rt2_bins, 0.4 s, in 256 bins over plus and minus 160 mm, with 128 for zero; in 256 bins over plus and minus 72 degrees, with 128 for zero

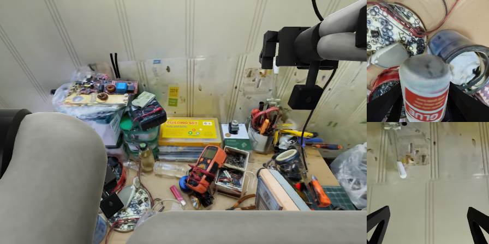R 448 -156 491, 79 -1 -62, 2 100 1, 89. L 267 306 166, -9 11 -99, -73 67 14, 49. Base. Camera 64 62 681, 70 1 -72, 0 -100 -1

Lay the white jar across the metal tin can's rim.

0 128 128 128 128 128 128 3 95 149 139 122 128 174 240 128 128 128
